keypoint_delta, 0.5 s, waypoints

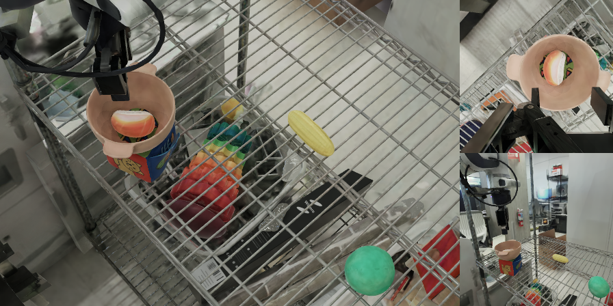R -134 637 485, 0 100 -1, -3 1 100, 58. Camera 842, 0 86 50, 100 0 0

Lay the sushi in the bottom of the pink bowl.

done
